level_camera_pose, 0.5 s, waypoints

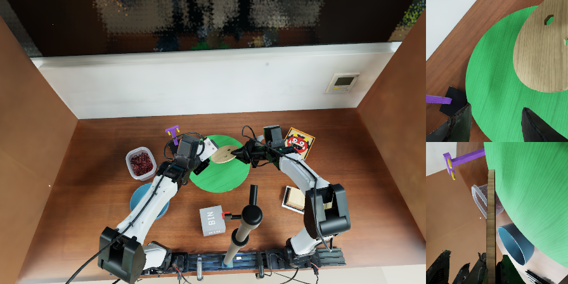R 73 813 483, -83 50 26, 35 82 -45, 5. L -58 776 460, 27 68 68, 68 37 -64, 41. Camera 1012, -1 83 55, 100 2 0
R518703371417550526535582455005 L485694365527568568568537436041

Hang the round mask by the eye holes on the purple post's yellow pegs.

R507699377430564532528565430000 L486696365535561571527566430040
